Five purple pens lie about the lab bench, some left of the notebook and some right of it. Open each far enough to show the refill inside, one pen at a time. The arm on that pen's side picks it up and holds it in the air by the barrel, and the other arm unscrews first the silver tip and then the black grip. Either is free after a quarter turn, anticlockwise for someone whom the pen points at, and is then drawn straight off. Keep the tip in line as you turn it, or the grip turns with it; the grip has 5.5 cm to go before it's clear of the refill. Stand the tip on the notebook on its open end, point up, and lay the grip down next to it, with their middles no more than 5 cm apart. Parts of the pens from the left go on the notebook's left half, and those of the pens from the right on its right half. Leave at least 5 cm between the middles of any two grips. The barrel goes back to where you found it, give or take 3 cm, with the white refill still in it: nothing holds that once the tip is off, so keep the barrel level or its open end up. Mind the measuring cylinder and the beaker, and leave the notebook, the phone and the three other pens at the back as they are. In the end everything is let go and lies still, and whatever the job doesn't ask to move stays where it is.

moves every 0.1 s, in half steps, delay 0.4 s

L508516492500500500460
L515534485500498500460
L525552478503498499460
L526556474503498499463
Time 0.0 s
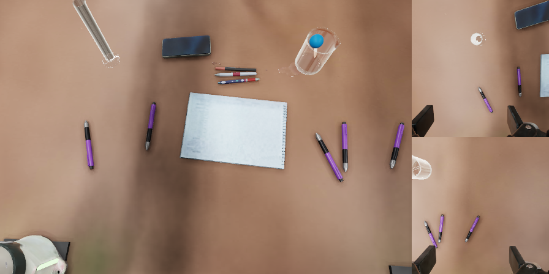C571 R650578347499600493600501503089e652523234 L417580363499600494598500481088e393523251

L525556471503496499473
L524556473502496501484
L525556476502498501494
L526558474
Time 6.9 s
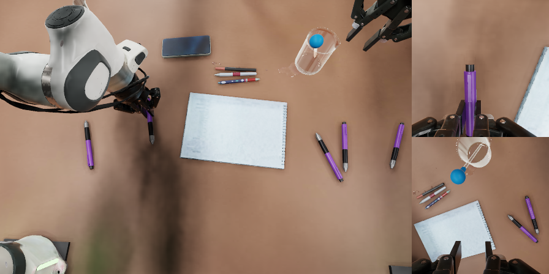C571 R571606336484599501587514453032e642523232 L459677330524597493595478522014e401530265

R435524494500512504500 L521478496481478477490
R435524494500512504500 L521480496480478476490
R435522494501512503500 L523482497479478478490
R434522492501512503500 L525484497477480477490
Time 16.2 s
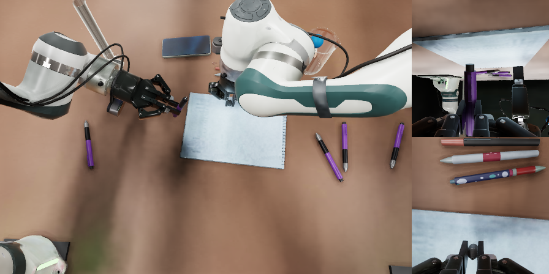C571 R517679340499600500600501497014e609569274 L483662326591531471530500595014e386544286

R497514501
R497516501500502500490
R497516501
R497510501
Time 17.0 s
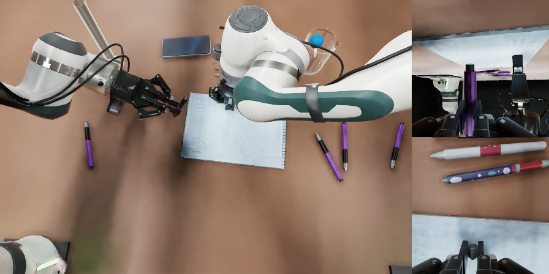C571 R518686340500600500600500495014e608572274 L483662326591531471530500595014e386544286

R496504500500500500507
hold
hold
hold
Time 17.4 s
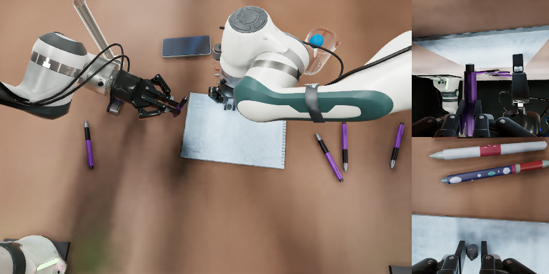C571 R518686340500600499600500495025e607572274 L483662326591531471530500595014e386544286

hold
R500480500
R500458500
R499428497501508503500
R499414493500514504500
R498416490501524507500
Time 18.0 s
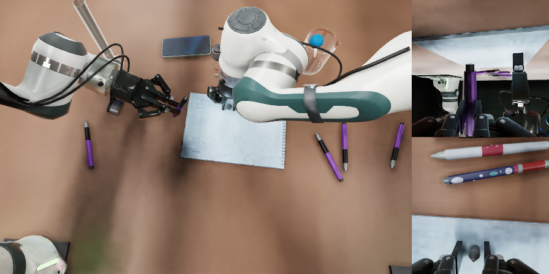C571 R517686340500600500600500495029e607572274 L483662326591531471530500595014e386544286

R495420491500532511500
R493420491501536513500
R493420491501536513500
R487420486499536513500
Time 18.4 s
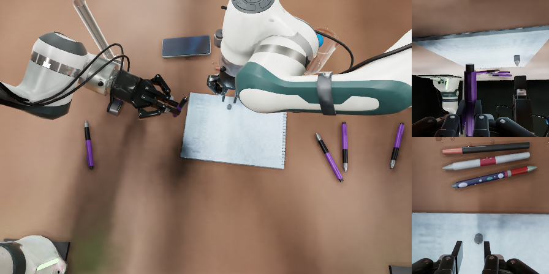C571 R516672340498600501599503487029e609564272 L483662326591531471530500595014e386544286

R479422483499536513500
R471432477498536514500
R462442471498536514500
R451462466496536514500
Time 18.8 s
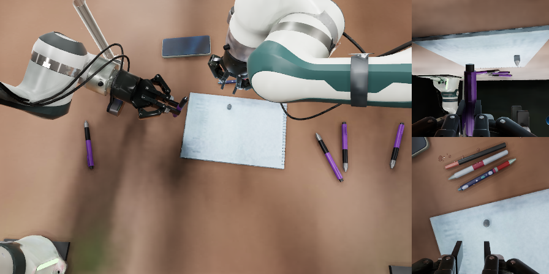C571 R514655339489599503592511461029e613554267 L483662326591531471530500595014e386544286

R447472467496536514500
R447486467496532514500
R457492473497528512500
R468496478497522507500
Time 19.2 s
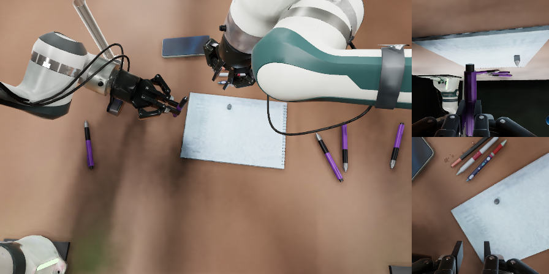C571 R507641335481598506576519438029e615548262 L483662326591531471530500595014e386544286

R483496489498512504500
R485496489498506504500
R484496491498506504500
R480498490
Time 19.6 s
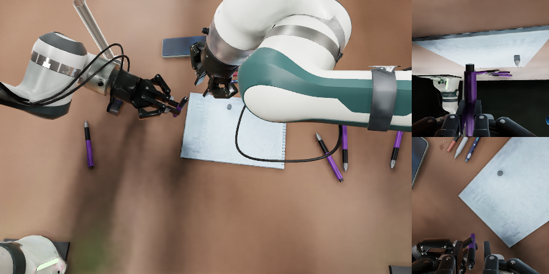C571 R497638328474596508558522422029e612547258 L483662326591531471530500595014e386544286

R482498490499504502500
R487498495
R490498494501504503500
R486498492501504503500
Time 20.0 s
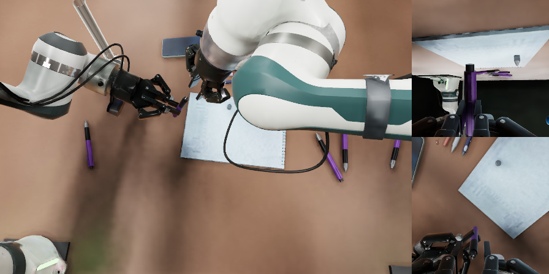C571 R493638326472596508554523419029e611547257 L483662326591531471530500595014e386544286

R488498493499504502500
R493498497
hold
hold
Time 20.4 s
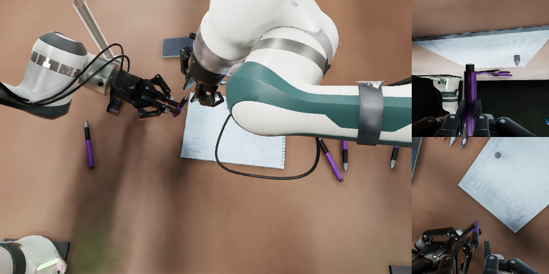C571 R490637324471595509551523417029e609548257 L483662326591531471530500595014e386544286

hold
hold
R497514501
R493528501
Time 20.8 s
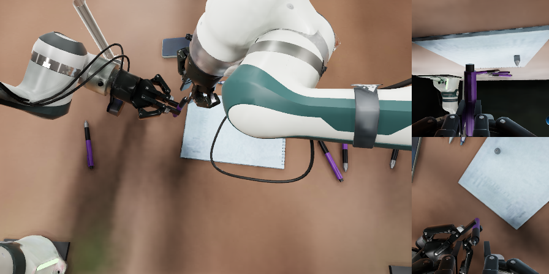C571 R489637324471595509550523416029e608548257 L483662326591531471530500595014e386544286

R488538503
R487534505
R490524504
R492520503
R492516503
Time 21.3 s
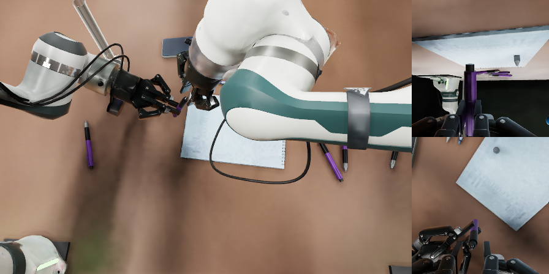C571 R488641324471595508550523416029e607550257 L483662326591531471530500595014e386544286

R494512504
R497504503502502501472
R499502502502502501472
R500502500502500501474
